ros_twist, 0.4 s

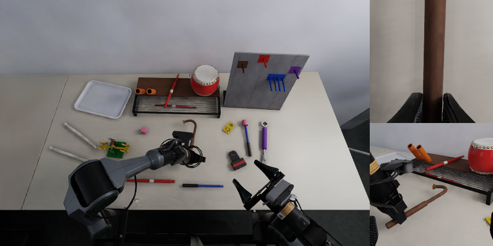R 145 -190 201, 77 62 -17, 62 -78 -5, 95. L 243 6 49, 22 -22 -95, -20 -96 18, 14. Camera 0 0 850, 45 3 -89, 2 -100 -2

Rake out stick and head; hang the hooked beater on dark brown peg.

right_twist: {linear: {x: 0.000, y: 0.000, z: 0.000}, angular: {x: 0.00, y: 0.00, z: 0.00}}
right_gripper: {position: 0.095}
left_twist: {linear: {x: 0.035, y: -0.093, z: -0.028}, angular: {x: 0.01, y: 0.01, z: -0.27}}
left_gripper: {position: 0.000}
